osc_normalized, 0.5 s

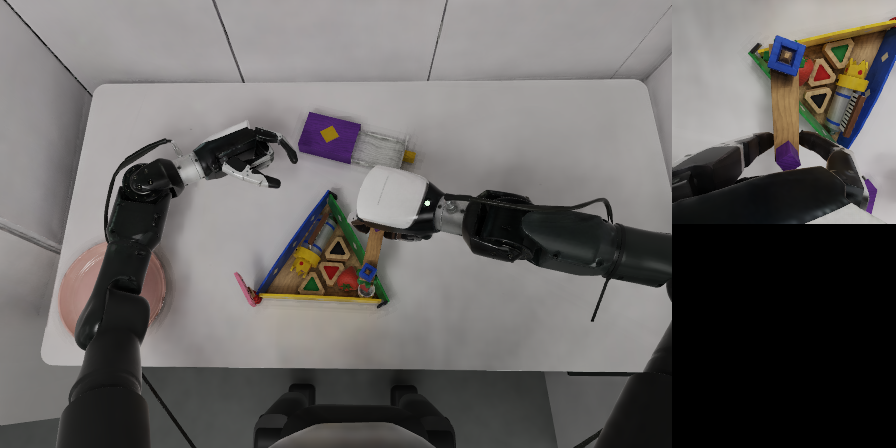R 372 -56 139, 0 5 -100, 27 96 5, 21, tips -11 132 169, -8 176 167, -14 119 104, -35 126 109, -55 129 107. L 492 100 121, -53 -83 -15, 84 -54 -1, 39, tips 3 120 175, 1 182 172, 10 120 106, 31 124 110, 49 127 105. Camera 150 -7 849, 32 2 -95, -2 -100 -3

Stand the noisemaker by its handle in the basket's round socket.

[0.000, -0.001, -0.032, -0.017, 0.010, 0.001, 1.00, 0.000, 0.000, 0.000, 0.000, 0.000, 0.000, 0.000, 0.000, 0.000, 0.000, 0.000, 0.000, 0.000, 0.000, 0.000, 0.000, 0.000, 0.000, 0.000, 0.000, 0.000, 0.04, 0.000, 0.000, 0.000, 0.000, 0.000, 0.000, 0.000, 0.000, 0.000, 0.000, 0.000, 0.000, 0.000, 0.000, 0.000]
